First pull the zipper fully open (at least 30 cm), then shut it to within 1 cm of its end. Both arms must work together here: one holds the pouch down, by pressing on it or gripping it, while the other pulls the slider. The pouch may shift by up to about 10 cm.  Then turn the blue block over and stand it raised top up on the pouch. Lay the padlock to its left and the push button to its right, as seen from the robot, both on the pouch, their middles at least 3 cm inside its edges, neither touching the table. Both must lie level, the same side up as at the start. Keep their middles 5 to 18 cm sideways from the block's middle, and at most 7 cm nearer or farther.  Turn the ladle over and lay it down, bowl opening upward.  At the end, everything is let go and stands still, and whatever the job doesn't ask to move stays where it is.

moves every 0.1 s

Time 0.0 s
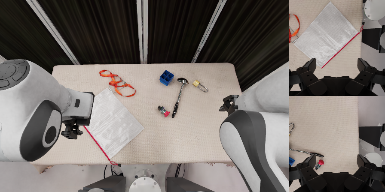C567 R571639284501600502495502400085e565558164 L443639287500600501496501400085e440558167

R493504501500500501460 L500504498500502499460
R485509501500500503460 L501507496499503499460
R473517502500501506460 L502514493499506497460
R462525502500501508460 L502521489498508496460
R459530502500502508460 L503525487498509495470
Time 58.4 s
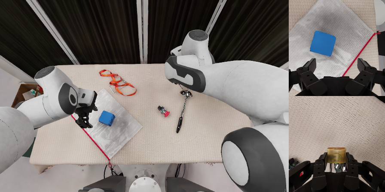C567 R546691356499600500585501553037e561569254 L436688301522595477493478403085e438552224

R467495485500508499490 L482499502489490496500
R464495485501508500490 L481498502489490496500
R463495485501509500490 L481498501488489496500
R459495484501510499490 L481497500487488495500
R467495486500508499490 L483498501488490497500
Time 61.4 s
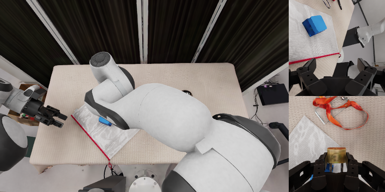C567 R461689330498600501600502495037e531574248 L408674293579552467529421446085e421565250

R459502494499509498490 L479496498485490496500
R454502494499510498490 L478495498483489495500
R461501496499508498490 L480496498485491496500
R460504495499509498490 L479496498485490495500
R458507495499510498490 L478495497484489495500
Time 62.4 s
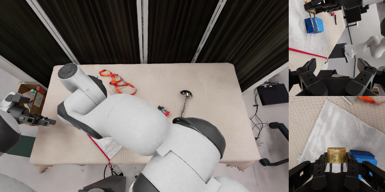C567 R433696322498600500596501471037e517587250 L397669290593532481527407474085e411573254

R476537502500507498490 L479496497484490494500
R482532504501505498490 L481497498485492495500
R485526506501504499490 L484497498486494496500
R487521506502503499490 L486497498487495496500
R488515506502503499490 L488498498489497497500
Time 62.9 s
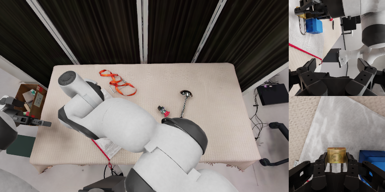C567 R429707321500600498594500466037e513595252 L393667290596525487523404485085e407576255

R489512505 L488499498490497497500
R490510505 L489499498490498497500
R492510505 L489499498490498497500
R493511505 L489499498490498497500
R493512504 L489499498491498498500
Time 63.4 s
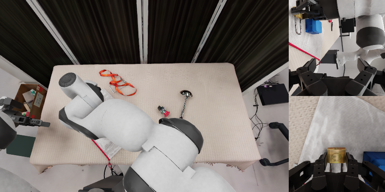C567 R428711321500600498594500465037e511598253 L392667290597523490522403489085e406577255

R493511504 L489499498491498498500
R493508504 L490500497492499498500
R493505504 L491500498492499498500
R494502504 L492500498492500498500
R494502504 L492500498492500499500
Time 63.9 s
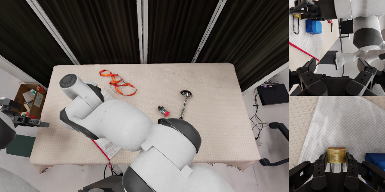C567 R427713321500600499594500465037e511600253 L391666290597522491521403491085e405577255

R495502503 L493501498492500499500
R496502502 L493501498494500499500
R498502501 L495502498496500499500
L497501499
R502502500
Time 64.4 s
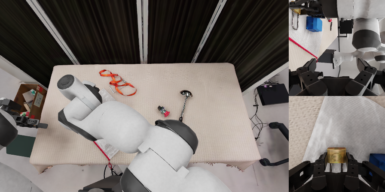C567 R425713322500600501594500465037e509601252 L389667289597520490520402497085e404580256

R503502499
R503501499
R503501499
R503501499
R503501499
R503501499
R503501499
R502501499
R502501499
R502501499
R501501499
R501501499
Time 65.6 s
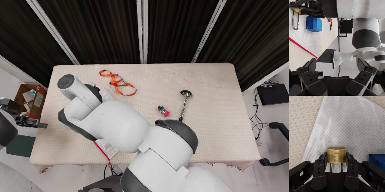C567 R426713322501600501593500464037e509601252 L389667289597520490520402497085e404580256

R501501499
L502501499
L502501499
L501501499
hold
hold
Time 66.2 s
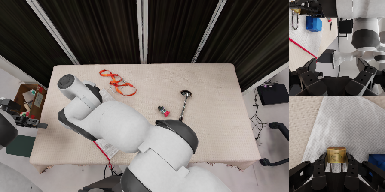C567 R426713322501600501593500464037e510601252 L389666289598520490519402497085e404580256

hold
hold
R500501499500500500516
R500501499500500500516
R500501499500500500516
R499500499500500501510
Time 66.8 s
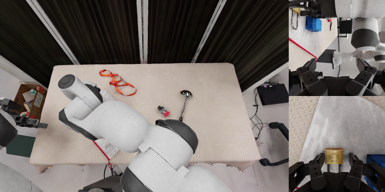C567 R427714322502600500593498464053e510602253 L389666289598520490519402497085e404580256

R497498500
R496498500
R496498500
R496498500
R496498500
R497498500
R498498499
R500490500
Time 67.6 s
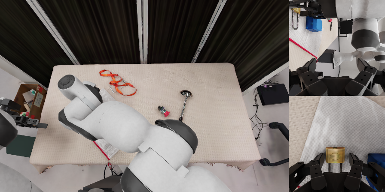C567 R426714322500600500593500464053e510601252 L389667289597520490520402497085e404580256

R501482500
R505463500500499500500
R509444500500497500500
R525435497499492499500
R541433494499487498500
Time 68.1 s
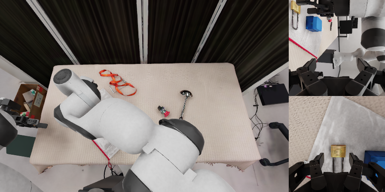C567 R425701324498600502594503467053e513595251 L389667289597520490520402497085e404580256

R555449491498484497500
R563465489498483497500
R565479487498483497500
R564489486499483497500
R562493487500483498500
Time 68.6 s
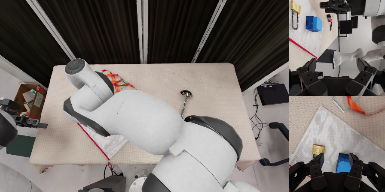C567 R444691324499600500599501485053e524580249 L389667289597520490520402497085e404580256

R560494487500483499500
R547494489500487499500
R547493490500487499500
R548492491501487499500
R552492491501485500500
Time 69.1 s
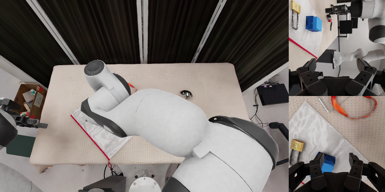C567 R460691322500600500600500501053e532572247 L389667289597520490520402497085e404580256

R544492492501488500500
R546492492500488500500
R548492492500487499500
R552493492500485499500
R542493493501488500500
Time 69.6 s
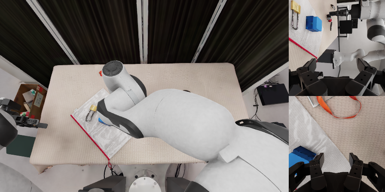C567 R475691322500600500599500515053e539566244 L389667289597520490520402497085e404580256

R544493493501488500500
R546493493501487500500
R551493492500486500500
R542493493500489500500
R543493493500488500500
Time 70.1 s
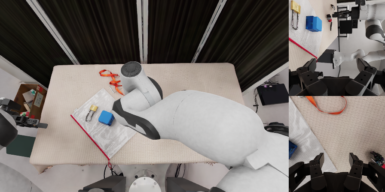C567 R490691321500600500596500529053e546562241 L389667289597520490520402497085e404580256

R544492493500487500500
R549493493500486500500
R540493493500489501500
R542495493500489501500
R543497493500487501500
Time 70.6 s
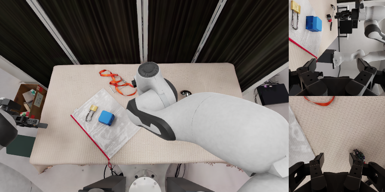C567 R505691321501600500590499543053e551559238 L389667289597520490520402497085e404580256

R546499492500486501500
R536498493500490501500
R533502494500491501500
R528505494500491502500
R526507495500491502500
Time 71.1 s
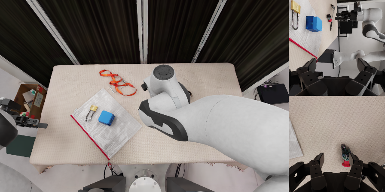C567 R517694320501600501584499554053e555558237 L389667289597520490520402497085e404580256

R525507495500492501500
R522506496499493501500
R517503498500495501500
R514503499500496501500
R512503500500496501500
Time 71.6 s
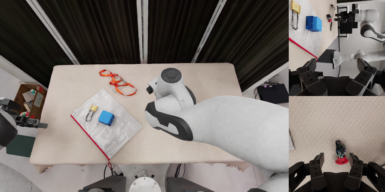C567 R523697319500600501580499560053e556558237 L389667289597520490520402497085e404580256

R512504499500496501500
R513505500500497501500
R513506500499497501500
R512505501
R509504502
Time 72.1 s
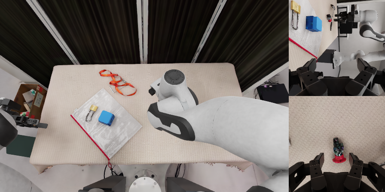C567 R525698318500600500578500563053e557558237 L389667289597520490520402497085e404580256

R507503502
R505502502
R505501502
R505501502
R505501502
R504501502
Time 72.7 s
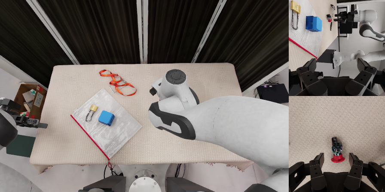C567 R527699319500600500577500564053e557558238 L389667289597520490520402497085e404580256

R502501501
hold
hold
R498500500
R498499500
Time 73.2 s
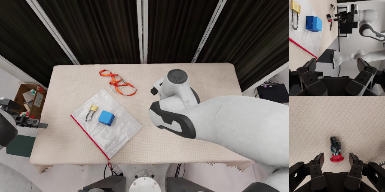C567 R527699319499600500577501564053e557558238 L389667289597520490520402497085e404580256

hold
hold
hold
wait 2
R500503502500500500505
R499507502500499500505
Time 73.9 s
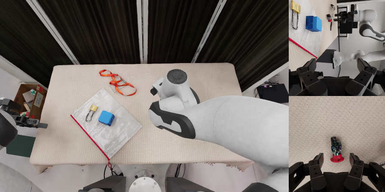C567 R527699319499600500577501564056e557558238 L389667289597520490520402497085e404580256

R498516504
R497523504
R498523505500498499500
R498523505
R499520506
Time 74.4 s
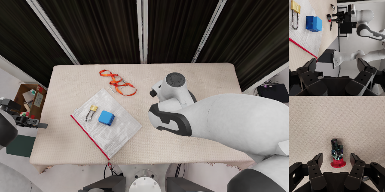C567 R526705319499600500577501564058e556561242 L389667289597520490520402497085e404580256

R500517506
R500514506
R500513505
R500509505
R500509505
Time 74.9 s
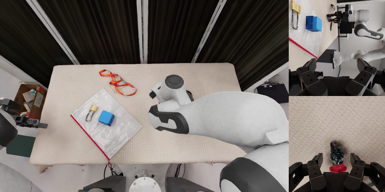C567 R526710319499600499576501565058e555563246 L389667289597520490520402497085e404580256

R500510504
R501510504
R501508504
R500506504
R500503504
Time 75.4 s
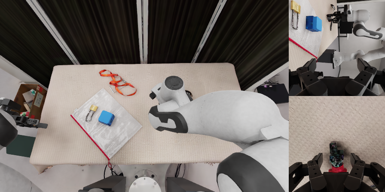C567 R526712319499600499576501565058e555564247 L389667289597520490520402497085e404580256

R500502504
R500501504
R500502504
R500502503
R500502502
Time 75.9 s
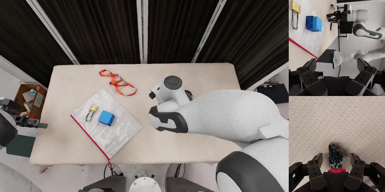C567 R526712320500600500576500566058e555565248 L389667289597520490520402497085e404580256

hold
hold
hold
hold
hold
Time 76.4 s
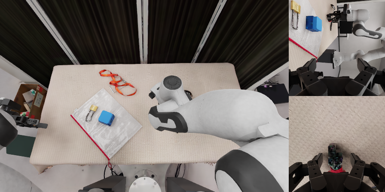C567 R526713320500600500576500565058e554565248 L389667289597520490520402497085e404580256

R500499499500500500460
R500499499500500500460
R500499499500500500460
R500499499500500500460
R501499499500500500466
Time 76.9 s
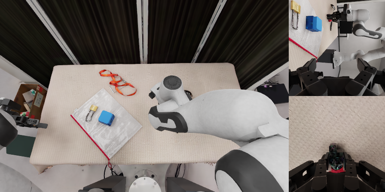C567 R526712320500600500576500565028e554565248 L389667289597520490520402497085e404580256

R500499499500500500473
R501499499500500500473
R501499499500500500473
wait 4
R501491499
R501482499
R498463498500502500490
R495447496500503500490
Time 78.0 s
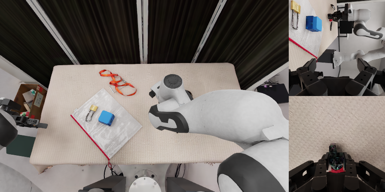C567 R526709321500600501576499565028e555563246 L389667289597520490520402497085e404580256

R484439490499509501490
R473438485499515501490
R463452478499520501490
R456466474499522501490
R461481476498519502490
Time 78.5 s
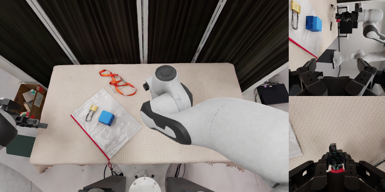C567 R516691319501600502587498549028e555557234 L389667289597520490520402497085e404580256

R461492475498519502490
R461497476498520502490
R464499478498519501490
R460499477498519501490
R457499477498520501490
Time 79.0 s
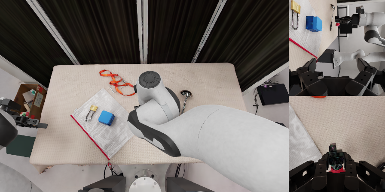C567 R503690312501600502596499527028e552556231 L389667289597520490520402497085e404580256

R461499481498518501490
R458499482498519501490
R456499483498520501490
R459500486498518501490
R457506486498519500490
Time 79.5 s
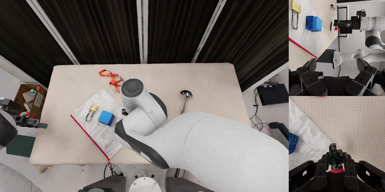C567 R489689305500600503600500503028e548556230 L389667289597520490520402497085e404580256

R455512486497521500490
R463513489497518500490
R465522490497518500490
R467529492498518499490
R471530495499516500490
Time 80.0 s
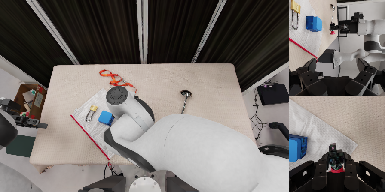C567 R478694299500600501598500479028e543559233 L389667289597520490520402497085e404580256

R475533497499513500490
R480533500500510500490
R484530503500508500490
R486527504500507501490
R487522504500505501490
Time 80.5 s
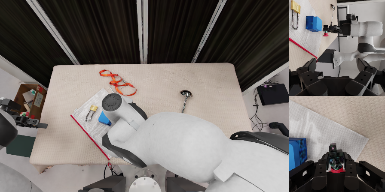C567 R473704297501600500594499467028e538564239 L389667289597520490520402497085e404580256

R489516504500503501490
R490513504
R491512504
R492512504
R492513503501501500490
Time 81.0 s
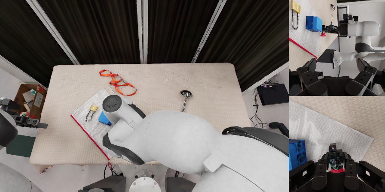C567 R472708297500600500594500465028e536566241 L389667289597520490520402497085e404580256

R492514503
R492512503
R492509503
R493506504
R493504504
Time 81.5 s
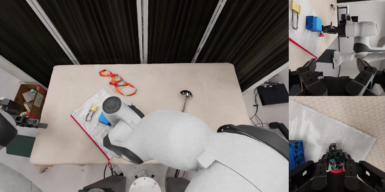C567 R472711297501600500593499465028e534568242 L389667289597520490520402497085e404580256

R494503504
R494503503
R496503502
R498503501
R500502500
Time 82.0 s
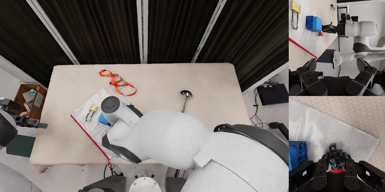C567 R470711298500600501594500465028e533568243 L389667289597520490520402497085e404580256

hold
hold
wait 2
R501502499500500500516 L500500500500500500460
R501502499500500500516 L500500500500500500460
R501501499500500500516 L500500500500500500461
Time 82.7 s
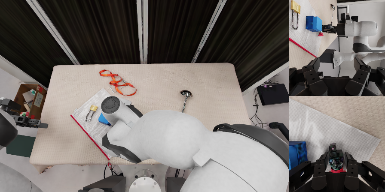C567 R470712298500600500594500465039e533569243 L389667289597520490520402497066e404580256

R500500500500500500509 L500500500500500500471
R500497500 L500500500500500500481
R499496500 L500500500500500500490
R499495501
R500496500
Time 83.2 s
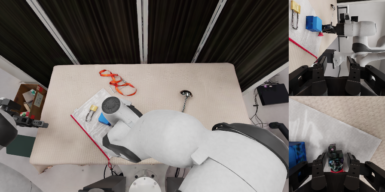C567 R470712298500600500593500464043e533569243 L389667289597520490520402497042e404580256

R500496500
R501496499
R501497499
R501497498
R502498498
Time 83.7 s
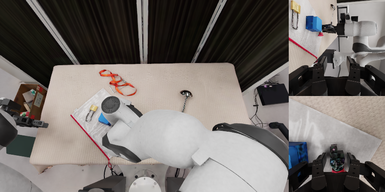C567 R470712298500600501594501465043e533569243 L389667289597520490520402497042e404580256

R502492498
R502486498
R504472497 L508500500
R505460497 L515500500
R505462495 L517500500
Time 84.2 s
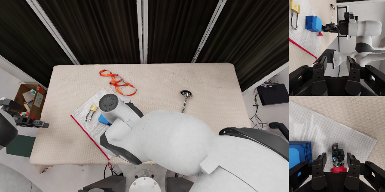C567 R470705300501600502594500465043e535566240 L391667289598520490519402497042e404579256

R512463495 L529499501
R519466494 L540498502
R524470493497500501500 L547497503
R532476493497499501500 L553496504
R537481494497498501500 L556495505
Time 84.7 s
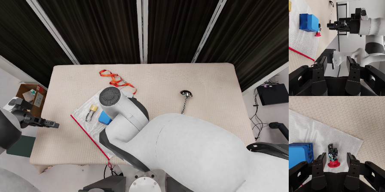C567 R475692301501600503593500463043e541560233 L403668289597520487519402496042e410574255

R540486493497498501500 L557495505500497501500
R532491493497498502500 L544495505499496501500
R533495493497497502500 L544494505498495501500
R535498493497497502500 L545494506498495500500
R539499494497497502500 L550495506498495500500
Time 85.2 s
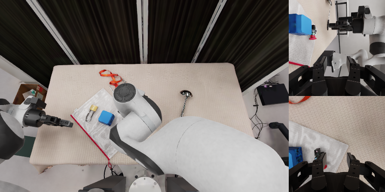C567 R487689301502600502593499464043e547556229 L419668290597520486520402494042e418568251

R532500495498498502500 L541495506498495500500
R533500497499498502500 L544496506498495501500
R535500498499498502500 L546495506498495501500
R538500498499497503500 L551495506497495501500
R531500498499498503500 L541494505497496500500
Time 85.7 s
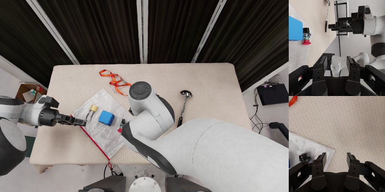C567 R500689302503600500594497465043e551554226 L434668291597521486520402494042e423563247

R532500499500498503500 L543495505497496500500
R534500499500498503500 L544495506497495500500
R538500499500497503500 L549496507497495500500
R531500498500498503500 L540496505497495500500
R532500499500498503500 L542496505497496500500
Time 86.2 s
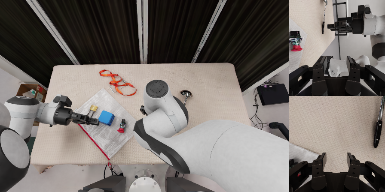C567 R513689303503600500594497465043e555553223 L448668292597520486519402494042e428560243

R533500499500498503500 L544495505497496501500
R537500499500497504500 L549495506498495501500
R530500499500498504500 L540495505497496500500
R532500499501498503500 L542495504497496500500
R533500499501498503500 L543496505497496500500
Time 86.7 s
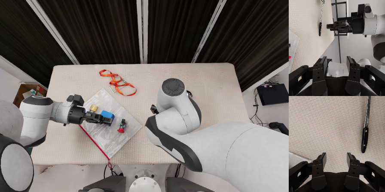C567 R524689304503600500594498466043e558552221 L463667293597521486520402493042e432558240

R537500500501497503500 L548496506497495500500
R530500499500498503500 L539496505497496500500
R531503500500498503500 L541496504497496500500
R531506500501498503500 L542496505497496500500
R534508500501497503500 L547496505497495500500
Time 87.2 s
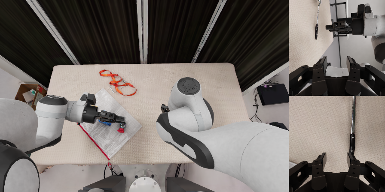C567 R536690305502600500594498467043e561551220 L477667294597520487520402493042e436556238

R527507499501498503500 L539497504496496500500
R524511499501498502500 L537497503496496500500
R520513499501498502500 L533497504496496500500
R518515500500497502500 L531496505497496500500
R518516500500497502500 L528496504497496500500
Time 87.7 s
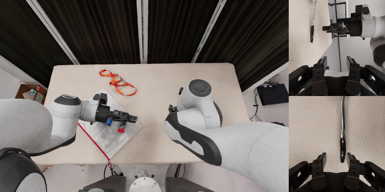C567 R545692305502600500594498467043e562551220 L490667295597520487520402493042e440556237

R516517502500498502500 L525496504497496500500
R513515502 L519497504496496500500
R510514502 L516497504496496500500
R508513502 L514497504496496501500
R508513502500498502500 L514497504496496500500
